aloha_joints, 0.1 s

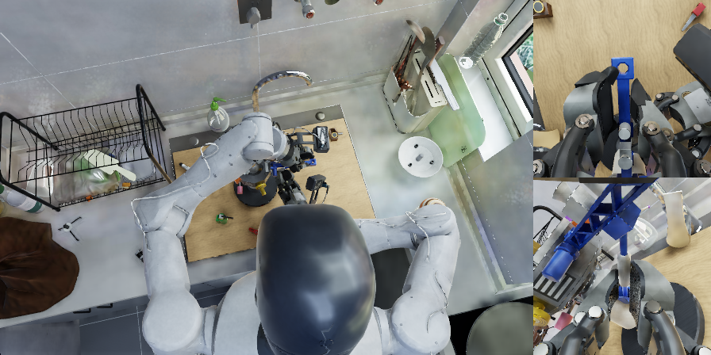R joints -14 -60 -30 -110 33 12 -69, 434 26 153, 87 49 6, 38 -58 -72, 9. L joints -166 72 148 -86 16 -30 -78, 450 -50 213, 6 -55 -83, -100 -6 -3, 9. Camera 50 48 1243, 32 1 -95, 1 -100 -1
[-2.891, 1.250, 2.576, -1.494, 0.274, -0.527, -1.353, 0.08, -0.239, -1.043, -0.525, -1.912, 0.581, 0.201, -1.206, 0.07]

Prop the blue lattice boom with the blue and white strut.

[-2.904, 1.264, 2.592, -1.483, 0.273, -0.518, -1.376, 0.00, -0.239, -1.043, -0.525, -1.913, 0.581, 0.201, -1.206, 0.00]
